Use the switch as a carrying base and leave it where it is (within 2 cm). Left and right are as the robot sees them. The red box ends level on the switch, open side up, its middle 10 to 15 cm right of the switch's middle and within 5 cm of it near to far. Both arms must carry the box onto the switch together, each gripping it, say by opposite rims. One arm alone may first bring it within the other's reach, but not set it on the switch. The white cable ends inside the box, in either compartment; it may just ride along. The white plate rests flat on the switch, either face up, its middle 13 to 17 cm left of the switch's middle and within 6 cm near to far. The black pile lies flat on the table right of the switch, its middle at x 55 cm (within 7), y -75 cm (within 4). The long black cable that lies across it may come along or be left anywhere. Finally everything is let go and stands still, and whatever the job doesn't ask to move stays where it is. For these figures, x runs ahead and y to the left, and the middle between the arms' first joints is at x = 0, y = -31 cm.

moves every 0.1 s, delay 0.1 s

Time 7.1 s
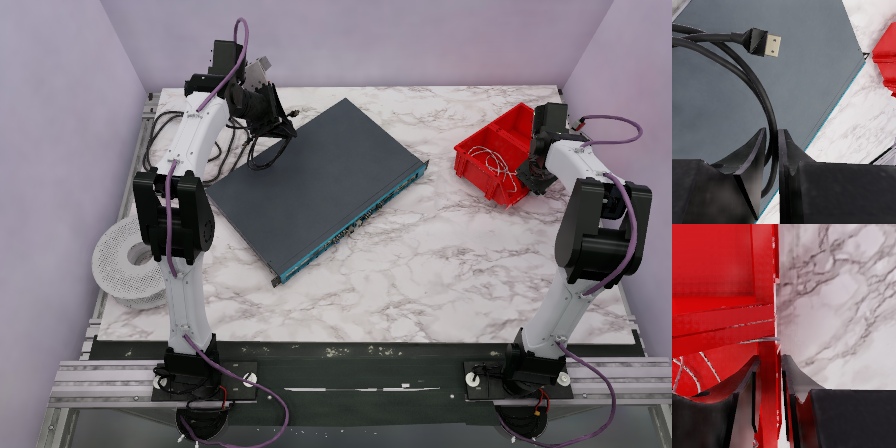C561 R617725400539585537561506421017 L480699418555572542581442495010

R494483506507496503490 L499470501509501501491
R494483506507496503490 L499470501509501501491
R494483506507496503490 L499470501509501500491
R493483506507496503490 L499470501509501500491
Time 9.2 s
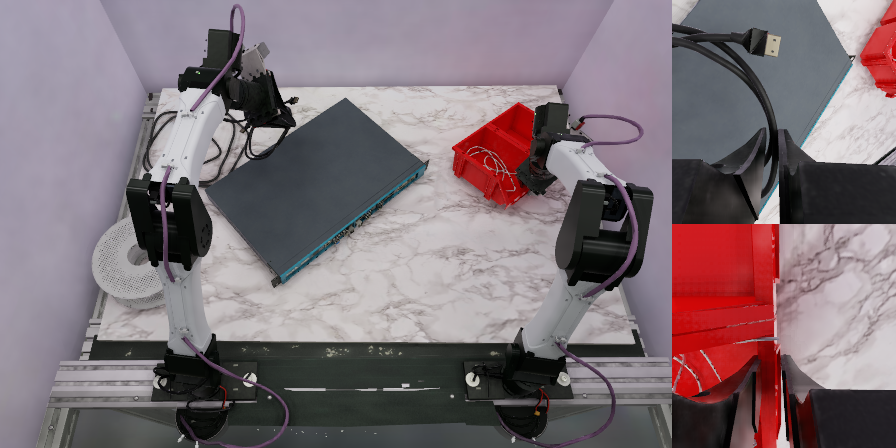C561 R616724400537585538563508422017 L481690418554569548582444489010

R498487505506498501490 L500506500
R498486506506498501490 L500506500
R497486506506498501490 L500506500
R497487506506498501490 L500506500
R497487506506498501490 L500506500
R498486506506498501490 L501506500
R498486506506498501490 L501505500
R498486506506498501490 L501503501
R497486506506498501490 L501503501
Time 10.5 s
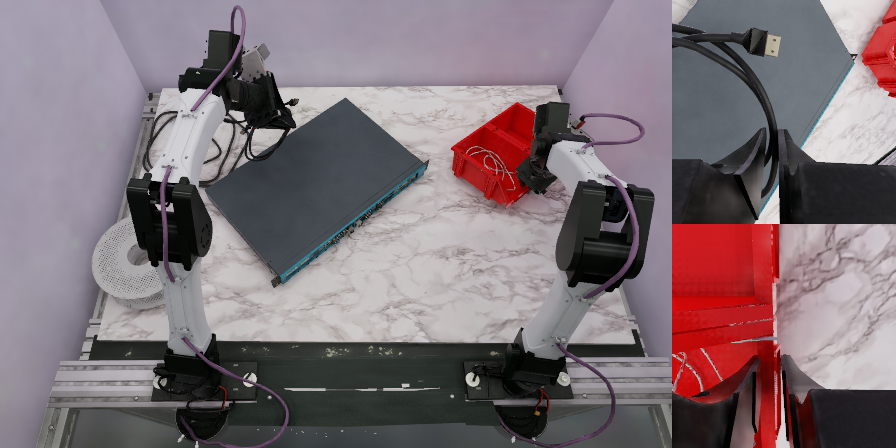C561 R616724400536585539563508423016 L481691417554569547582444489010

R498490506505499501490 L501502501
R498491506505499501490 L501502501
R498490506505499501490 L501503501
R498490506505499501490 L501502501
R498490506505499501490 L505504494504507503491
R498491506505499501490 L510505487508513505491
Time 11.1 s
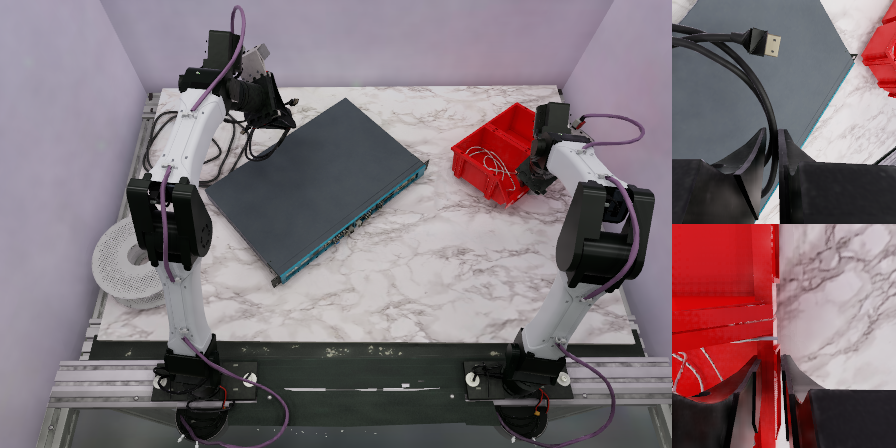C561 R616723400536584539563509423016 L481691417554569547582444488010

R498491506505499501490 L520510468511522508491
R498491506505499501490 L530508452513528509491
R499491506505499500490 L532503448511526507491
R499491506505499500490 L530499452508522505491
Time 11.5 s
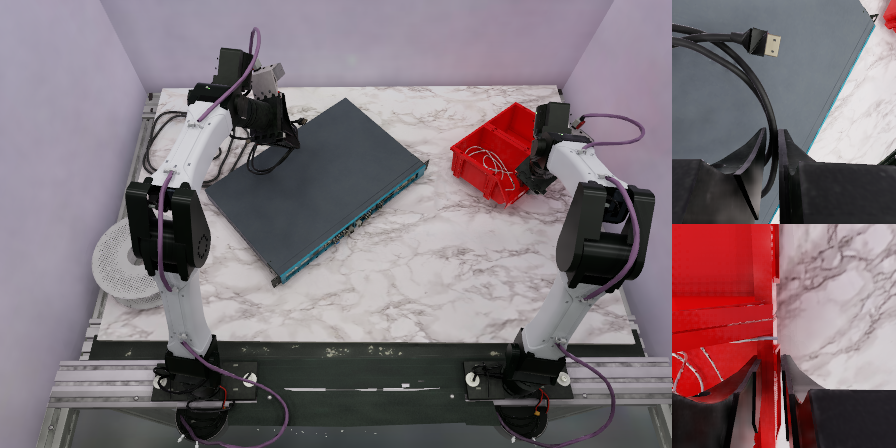C561 R615723400536585540564509423016 L484698406556573540583452472010

R499491506505500500490 L519496474506513502491
R500491506505500500490 L510499489503507500491
R500491506505500500490 L505500498501503499491
R500491506505500500490 L503501500
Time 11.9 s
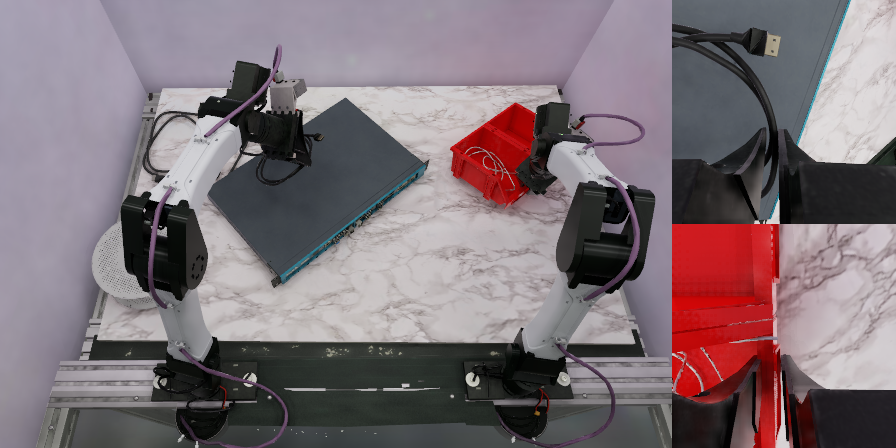C561 R615723400535585540564509423016 L489696397559572536580457458010

R500491506505500500490 L503501499
R500491506505500500490 L503501499
R500492507505500500490 L503501499
R500494507504500500490 L503501499
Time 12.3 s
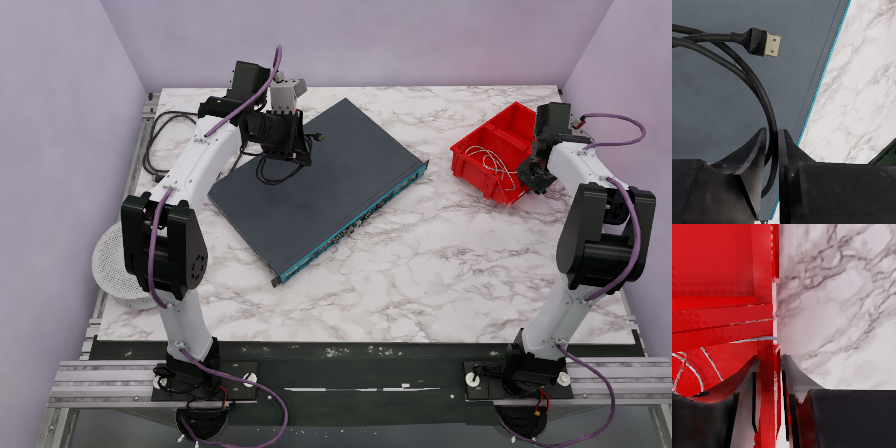C561 R615723400536584540564510424016 L489696397559572536579457457010

R500497505 L504501499
R500500503 L503501499
R500501502 L503501499
R500501502 L503501499
L503501499
R500501502 L503501499
R500501502 L503501499
L503501499
L503501499
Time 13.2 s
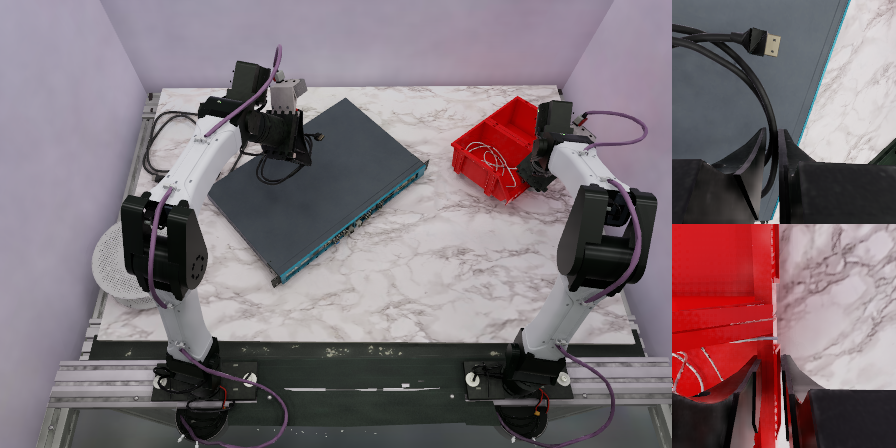C561 R615721402536583543564512424016 L489696397559572536579457457010

L502502499
L502502500
L501502500
L501502500
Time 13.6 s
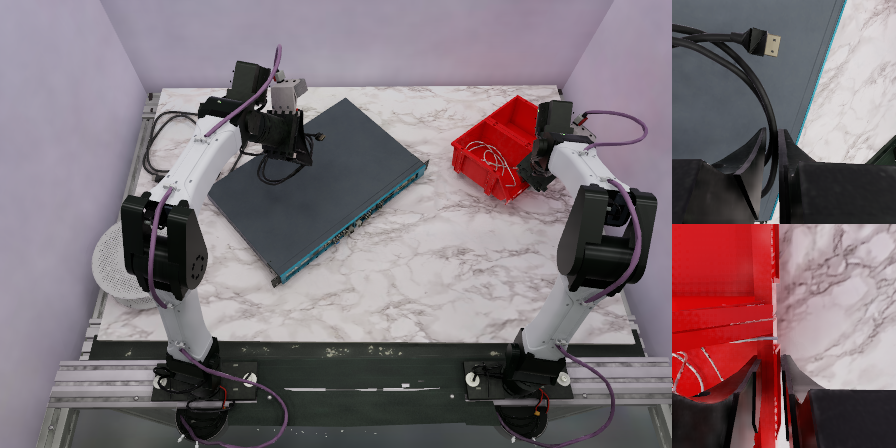C561 R615721402536583544564512424016 L490696397560571536579456457010

L501502500
R497501492501497500490 L506506490504507503491
R495500484502495500490 L510509481508514506491
R488500468501493500490 L520514459511524510491
R483495459501493500490 L528511444515531513491
R476492459502494499490 L532507435518534513491
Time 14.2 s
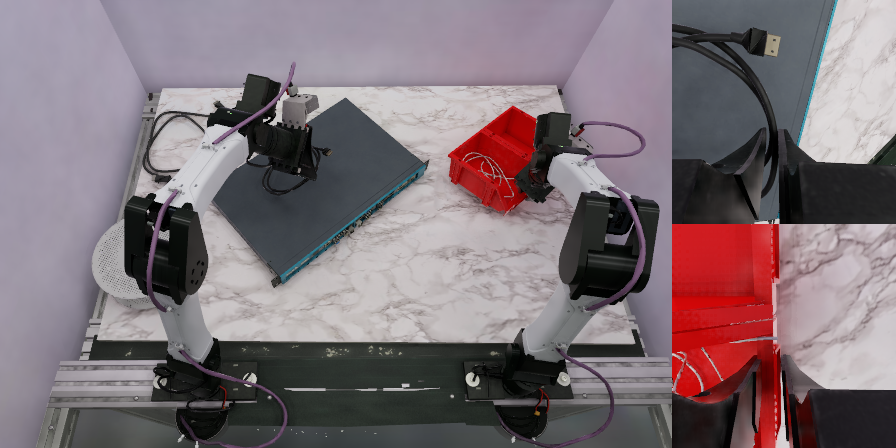C561 R614724396534584543566512425016 L492702392561573530575459448010

R470493461502495499490 L532508434519535514491
R463497464501495499490 L528512437518533515491
R462501465 L526517440517531516491
R465503465 L525520440516531516491
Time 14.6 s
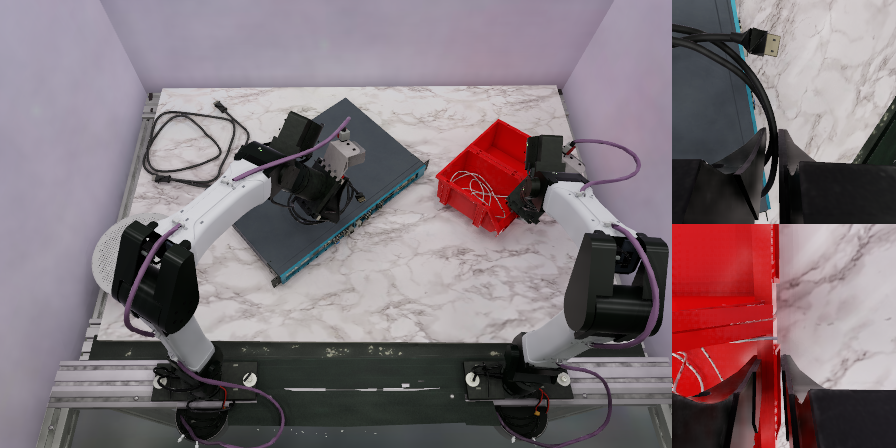C561 R603721382530583548571514431016 L506705365562577515549477416010

R467505465500501498490 L525520440516530516491
R470509470500501498490 L527518442517531514491
R473512474500501498490 L528517443518531513491
R483517483500501498490 L532520450518528510491
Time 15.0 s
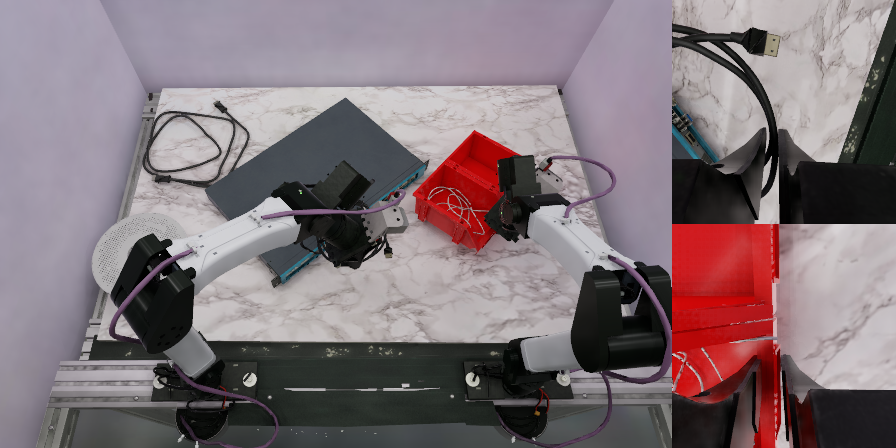C561 R591722373526582551574517435016 L516712342556583502517492402010

R491520490501502498490 L535523456518526506491
R499522494500502497490 L527537475513515503491
R503521497500503496490 L518551491508505501491
R504516497499502496490 L503557503504499503491
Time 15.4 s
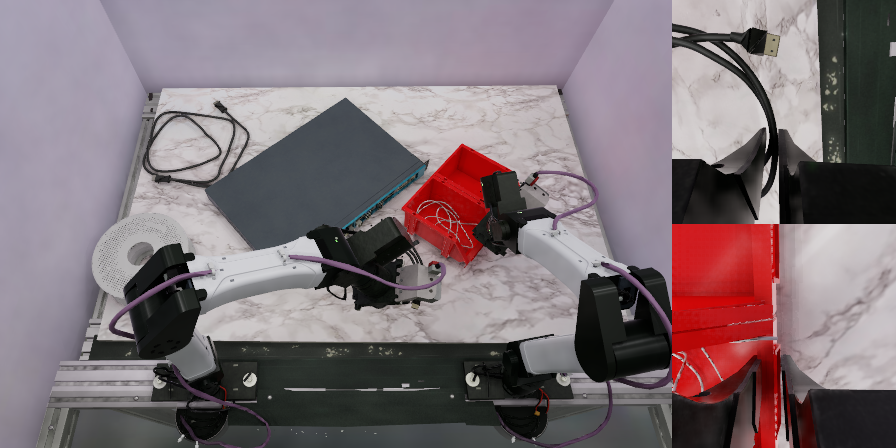C561 R586727369525583551575517436016 L526716326554584497488504401010

R505514494496502496490 L497551508503497504491
R505512493495502496490 L497538509503496504491
R505512493495502496490 L496530509503496503491
R505512493495502496490 L494522508503497504491
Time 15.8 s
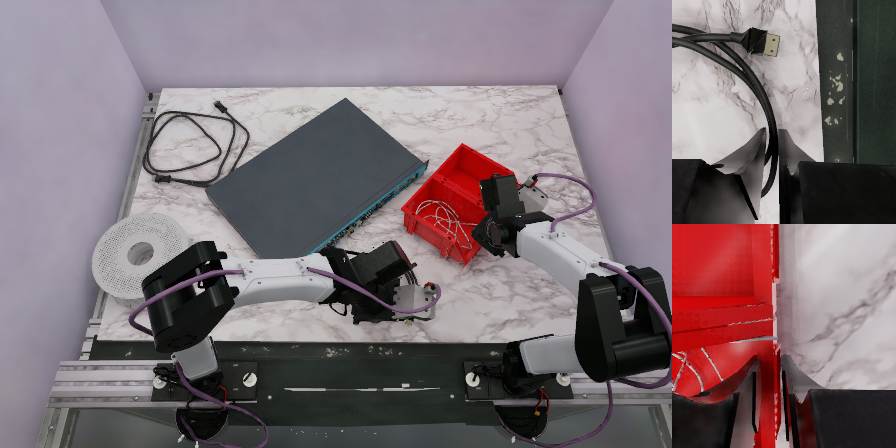C561 R586728369525581552575518436016 L525733323550587495486503401010

R505512493495501496490 L491516507502497505491
R505512493495501496490 L493510507502497505533
R505512493495501496490 L494508507502497504533
R505512493495501496490 L494508507502497505529
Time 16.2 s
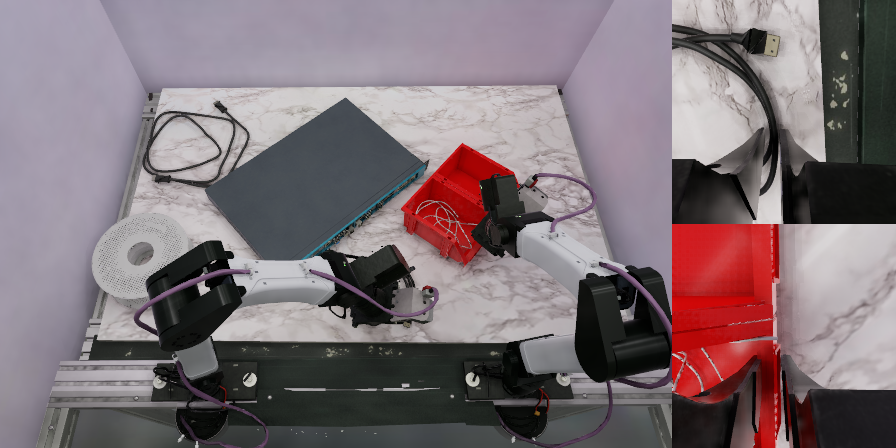C561 R586728369525581553575518436016 L525735323549587495486503401026

R505511493495501496490 L493508507502497505500
R505511492495501496490 L493508507502497505500
R505511491494501496490 L493508507502497505500
R505511491494501496490 L493508507502497505500
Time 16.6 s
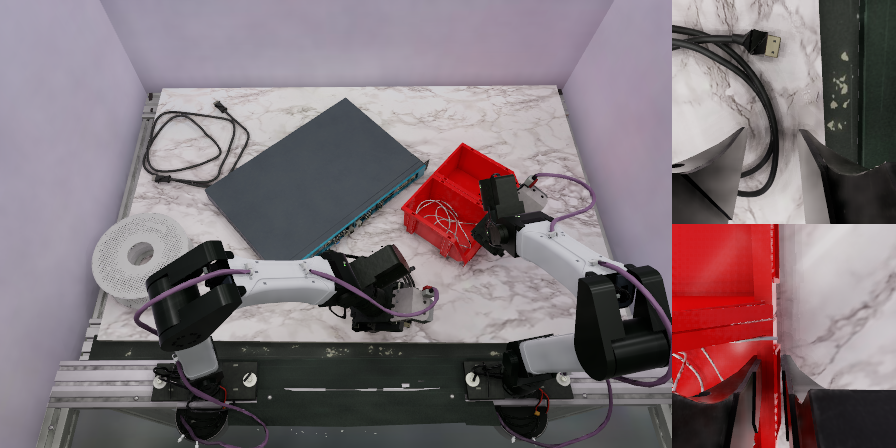C561 R586729370525581553574518436016 L525735323550587495486503401042

R505510491494501496490 L490509506502497506500
R505510491494501496490 L486511504501497508500
R505510491494501496490 L478500500499498511500
R505510491494501496490 L470489496497498513500
R505510491494501496490 L478464506499495508500
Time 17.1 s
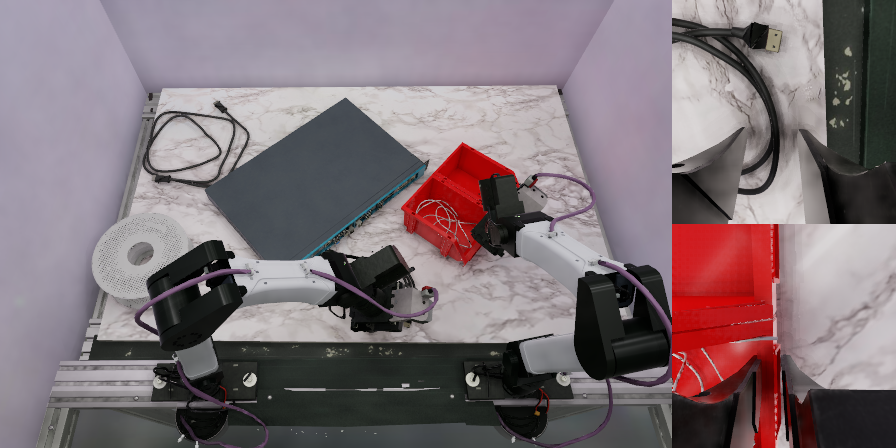C561 R586729370525581553574519436016 L523736323546589495486502401042

R505510491494501496490 L493437519502492501500
R504510491494501496490 L519428551507479488500
R504510490494501496490 L536434576510466479500
R504508490494501497490 L536457587508459480500
